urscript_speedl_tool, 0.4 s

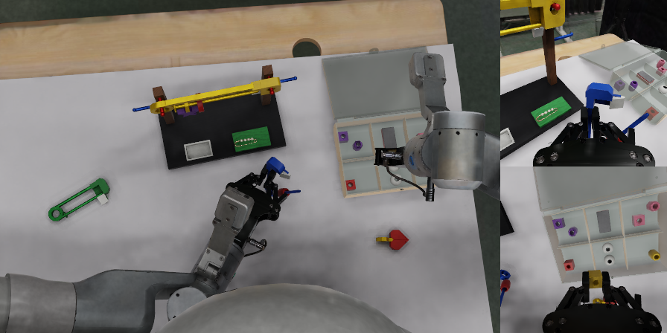R 219 1058 211, -8 98 15, 99 9 -6, 15. L 28 1089 196, 45 28 85, 89 -8 -45, 5. Camera 1190, 0 98 19, 100 0 0

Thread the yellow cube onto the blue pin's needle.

speedl(in_tool([-0.025, -0.106, -0.017, 0.26, 0.07, 0.29]), a=5) # right
rq_move(255) # right
speedl(in_tool([0.009, -0.002, 0.025, 0.03, 0.10, 0.02]), a=5) # left
rq_move(255) # left
